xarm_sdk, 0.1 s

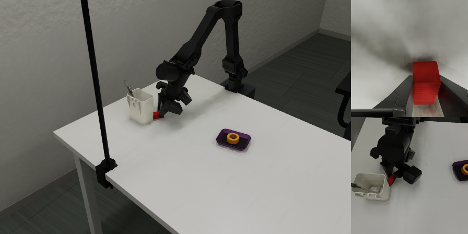R 371 -116 22, 38 -29 -88, 61 79 0, 16. Camera 1213 609 767, -65 -50 -57, -61 79 0
arm.set_servo_cartesian([371.2, -115.6, 21.9, -179.9, 28.5, 142.2])
arm.set_gripper_position(158)

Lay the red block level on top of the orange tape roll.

arm.set_servo_cartesian([358.8, -102.7, 48.2, -180.0, 28.2, 142.7])
arm.set_gripper_position(0)
